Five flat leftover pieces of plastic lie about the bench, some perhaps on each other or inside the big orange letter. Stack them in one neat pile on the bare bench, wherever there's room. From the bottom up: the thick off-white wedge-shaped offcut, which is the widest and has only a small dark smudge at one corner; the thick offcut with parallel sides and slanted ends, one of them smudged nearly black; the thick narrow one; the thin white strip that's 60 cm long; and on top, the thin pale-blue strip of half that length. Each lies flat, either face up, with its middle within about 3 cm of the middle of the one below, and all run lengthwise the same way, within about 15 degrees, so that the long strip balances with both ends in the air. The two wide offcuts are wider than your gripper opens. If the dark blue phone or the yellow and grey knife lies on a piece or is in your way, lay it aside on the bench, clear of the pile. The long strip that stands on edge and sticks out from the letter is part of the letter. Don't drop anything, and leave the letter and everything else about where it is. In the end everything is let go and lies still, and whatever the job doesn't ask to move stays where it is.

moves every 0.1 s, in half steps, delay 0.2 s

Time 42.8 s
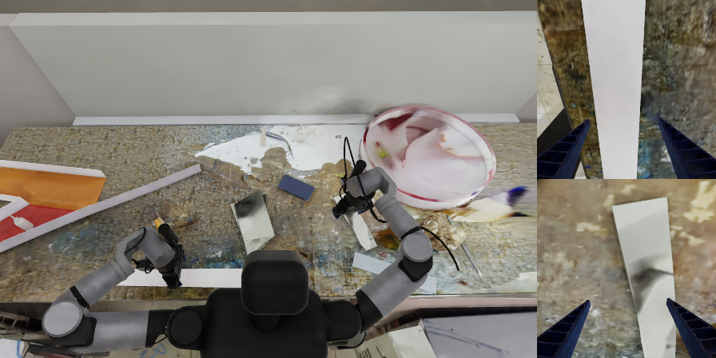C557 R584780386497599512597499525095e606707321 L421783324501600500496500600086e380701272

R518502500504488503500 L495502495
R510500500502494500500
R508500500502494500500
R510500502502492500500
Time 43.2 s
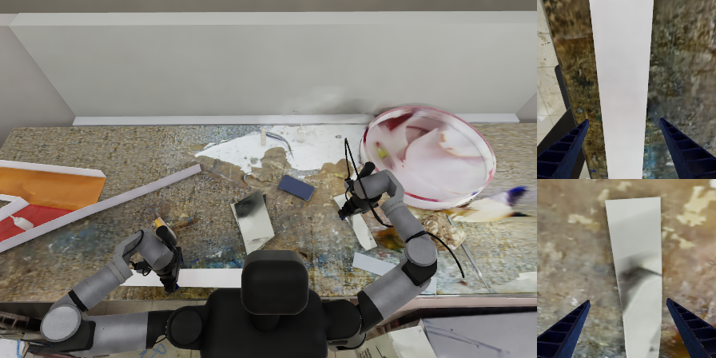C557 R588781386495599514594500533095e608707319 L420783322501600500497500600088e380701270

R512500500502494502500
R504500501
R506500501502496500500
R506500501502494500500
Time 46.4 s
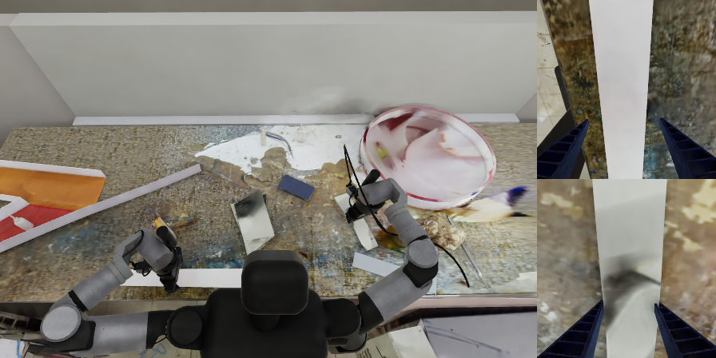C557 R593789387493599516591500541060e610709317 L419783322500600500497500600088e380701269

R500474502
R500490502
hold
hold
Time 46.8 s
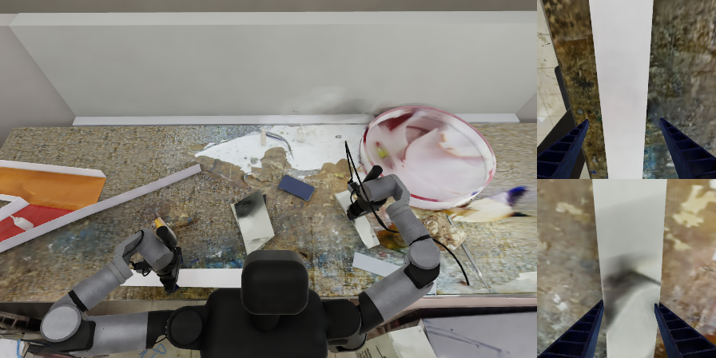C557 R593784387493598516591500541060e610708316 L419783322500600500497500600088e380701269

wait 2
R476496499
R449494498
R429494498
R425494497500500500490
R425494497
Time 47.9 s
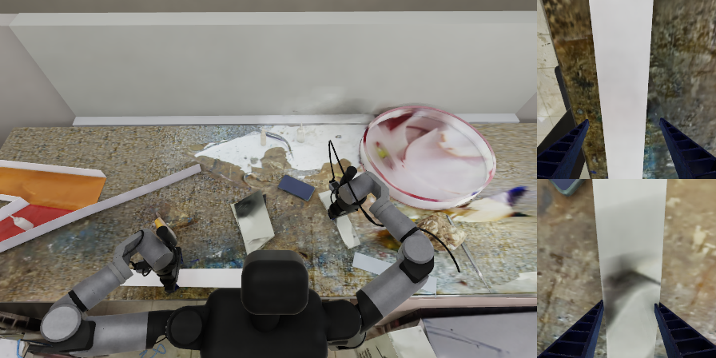C557 R572782386493598516592500538060e605707322 L419783322500600500497500600088e380701269

R427494495500500500490e474514529
R426496495
R427496495500500500490
R427494497
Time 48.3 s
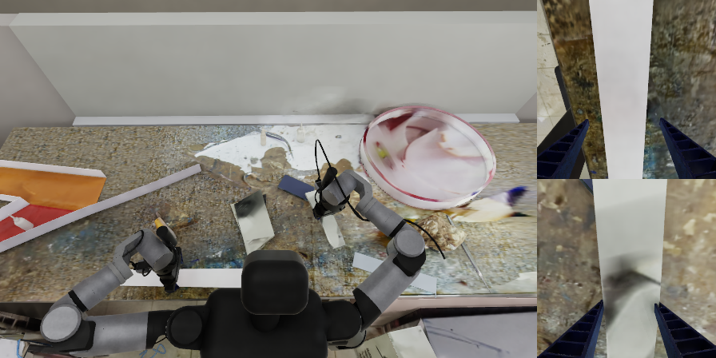C557 R557781385493598516593500537060e600708327 L419783322500600500497500600088e380701269

R427494497500500498490
R427494497500502498490
R427494497
R429496498
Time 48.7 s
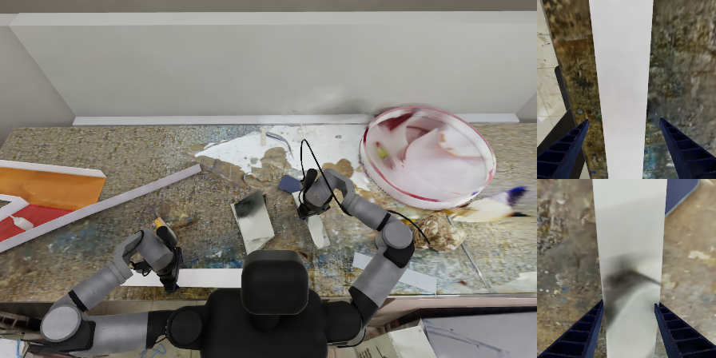C557 R544780384493598516593500536060e593708333 L419783322500600500497500600088e380701269

R429496498500502500490e452512527
R431494498e450512524
R427494495
R427494497502502500490
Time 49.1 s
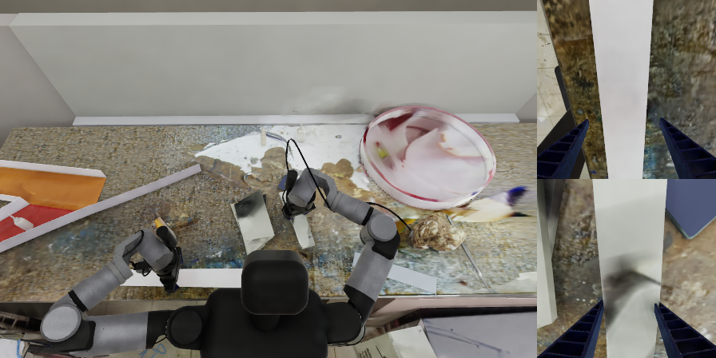C557 R528779383494599516594500535060e582709339 L419783322500600500497500600088e380701269

R427494497
R429494498
R431494498500502500490
R431494498
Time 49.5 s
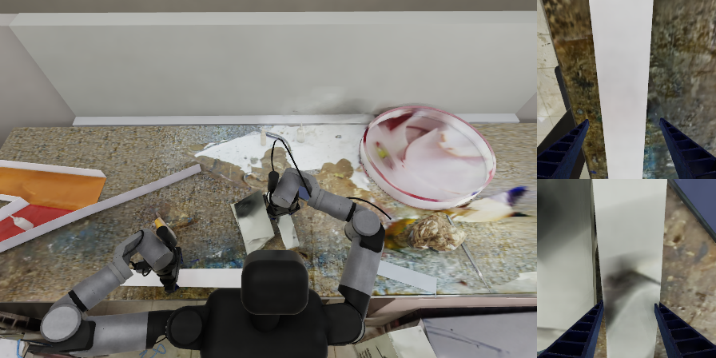C557 R513778382494598517594500534060e571709343 L419783322500600500497500600088e380701269

R429496498500502498490
R435496497
R441494498500502500490
R459496500
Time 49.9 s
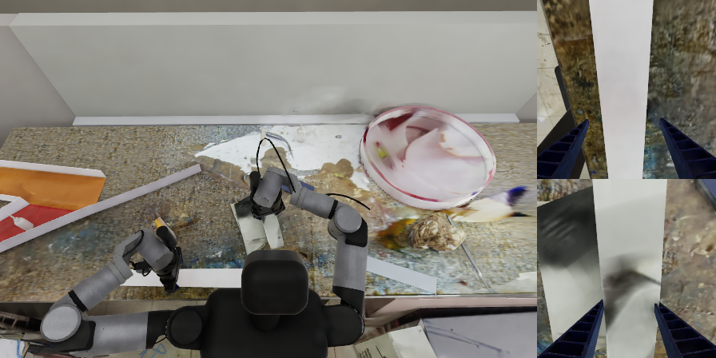C557 R498777381494598516595500533060e558709344 L419783322500600500497500600088e380701269

R471498500
R478502499
R476506499
R482512498
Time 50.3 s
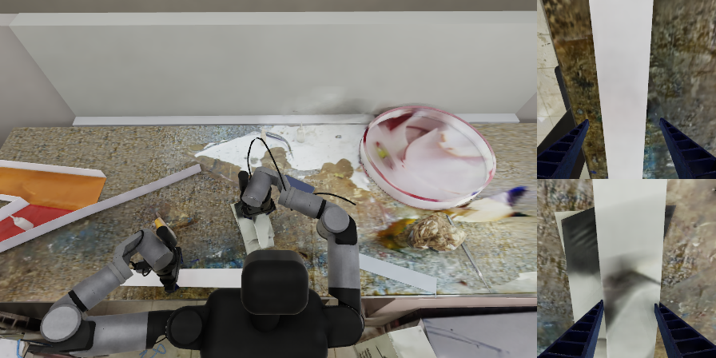C557 R490776381494598516595500532060e549709344 L419783322500600500497500600088e380701269

R487518501500502500490
R494520501
R498520500
R500514500
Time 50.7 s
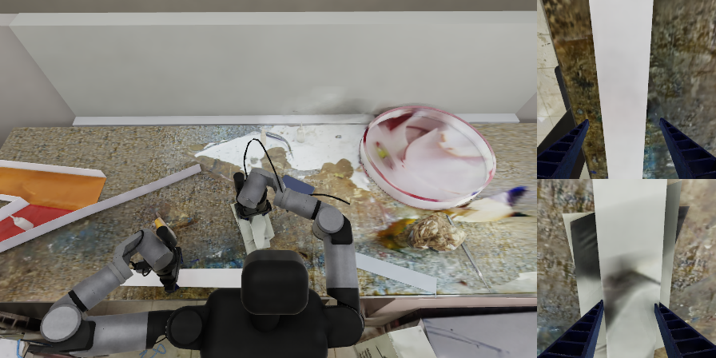C557 R487778381494598516595501531060e546710344 L419783322500600500497500600088e380701269

R498512498
R498508498500500498526
R498504498500500498526
R498502500500500500522
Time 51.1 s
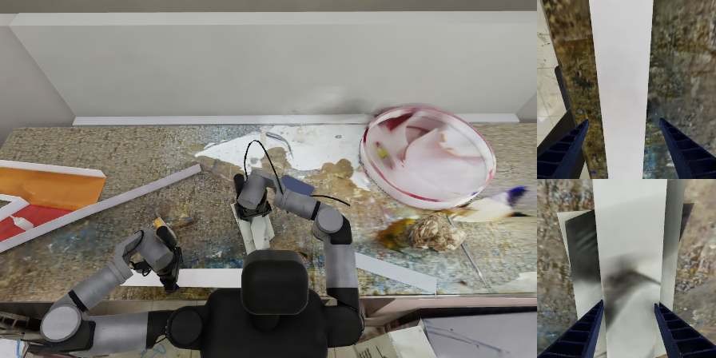C557 R487781381494598516595500531061e546711344 L419783322500600500497500600088e380701269

hold
hold
hold
hold
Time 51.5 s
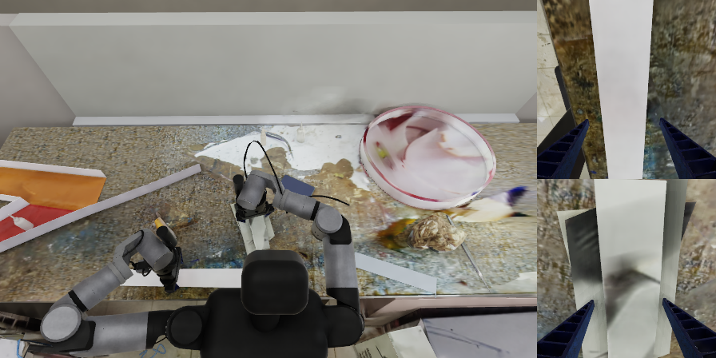C557 R487781381495599516595500531085e546711344 L419783322500600500497500600088e380701269

R500480500
R500458500
R498440500
R502436502
R502460502
R500486502
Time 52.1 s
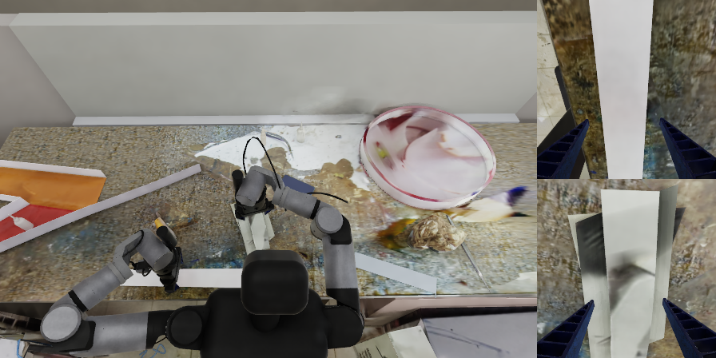C557 R487773381495599516595500531085e545708343 L419783322500600500497500600088e380701269

hold
hold
L500506500501502504500
L500510500500502508500
L502510498499502506500
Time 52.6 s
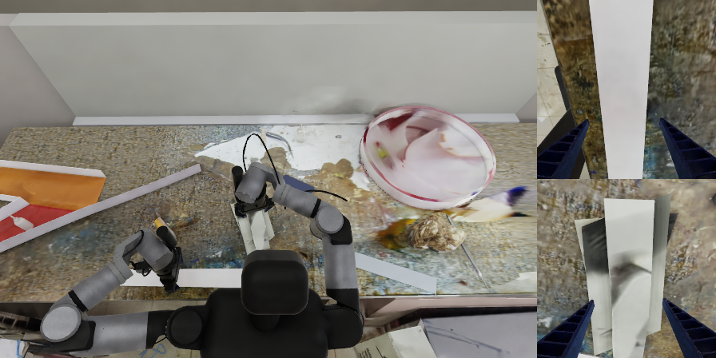C557 R487770381494598517595500531085e544706343 L419784322499600500497500600088e380701270

L502510498499500506500
L500510498500500508500
L500510498500502508500
L500510498499502506500
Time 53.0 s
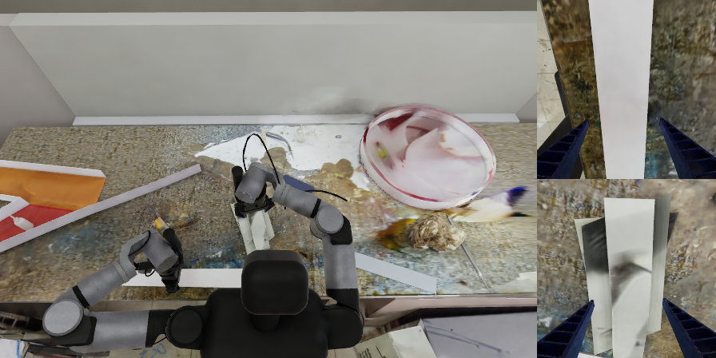C557 R487770381494599516595500531085e544706343 L419785322495600500497500600088e380701272

L500510498499500506500
L500510498499500506500
L502510498
L500510498500502502500
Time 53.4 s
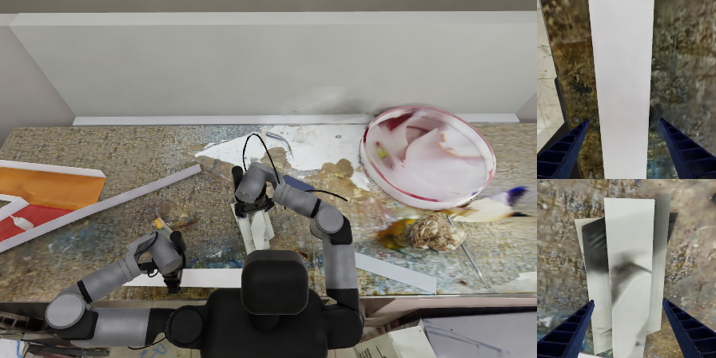C557 R487770381494598516595500531085e544706343 L419787322490599500498500600088e380701276

L500510500
L502508500
L502504500
L502504500
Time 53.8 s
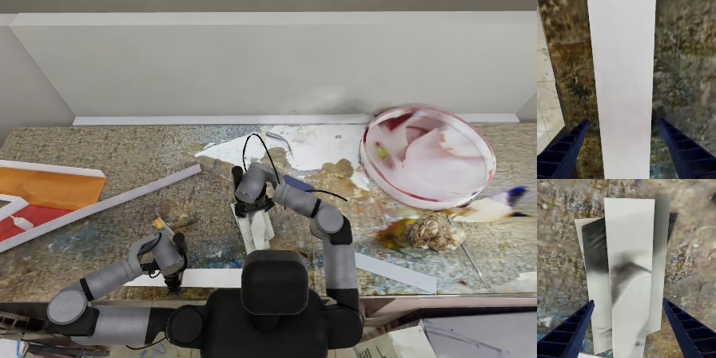C557 R487770381494598516595500531085e544706343 L419789321488599500498500600088e380701277

L502504500
L502504500
L502504502
L502504502
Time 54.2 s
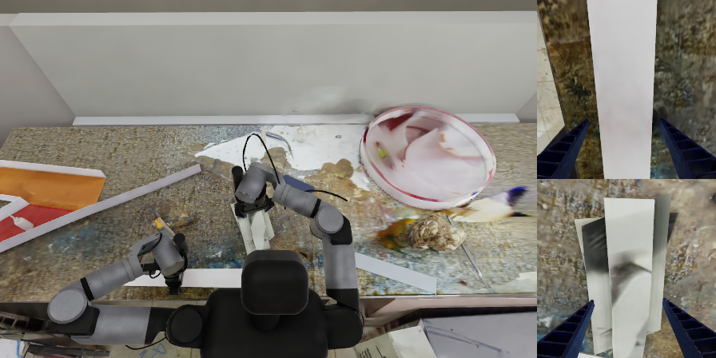C557 R487770381494598516595500531085e544706343 L419790321488599500498500600088e380701278

L500504500
L500504500
L500500500
hold
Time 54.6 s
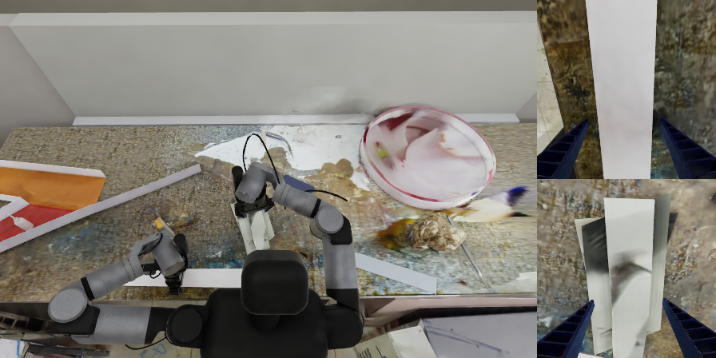C557 R487770381494598516595500531085e544706343 L419790321488599500499500600088e380701278

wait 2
L500500500500500500460
L500500500500500500460
L500500500500500500460
L500500500500500500460
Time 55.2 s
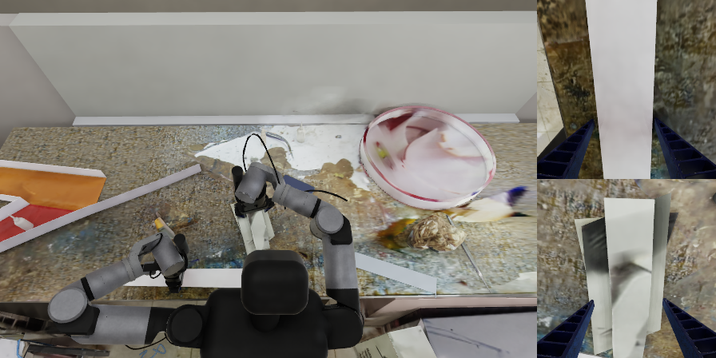C557 R487770381494598516595500531085e544706343 L419790321488599500499500600070e380701278

L500500500500500500460
L500500500500500500460
L500482500
L500466500
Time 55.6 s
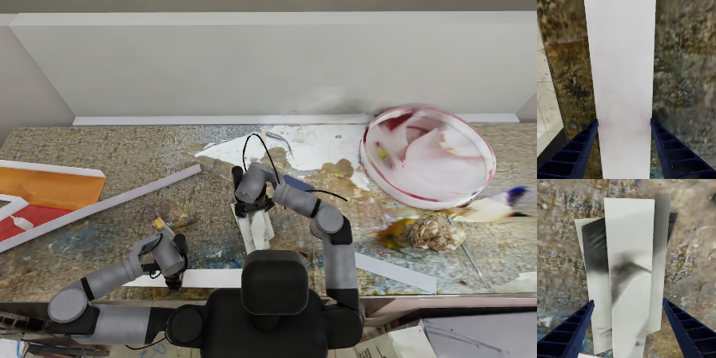C557 R487770381494598516595500531085e544706343 L419790321488599500499500600065e380701278

L501446504
L501434504
L500438508
L500446508
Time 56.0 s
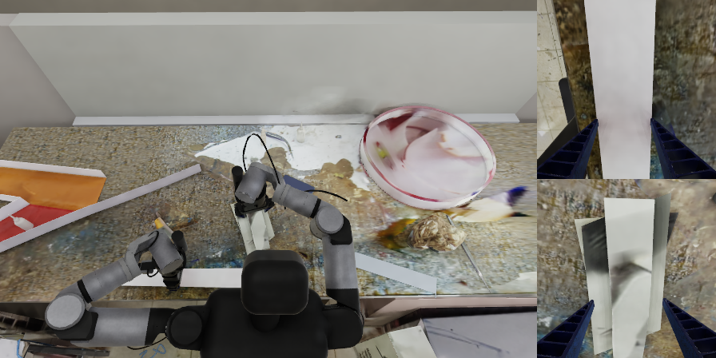C557 R487770381494598516595500531085e544706343 L419783320488599499499501600065e380700276

L501470504
L501490504
hold
hold
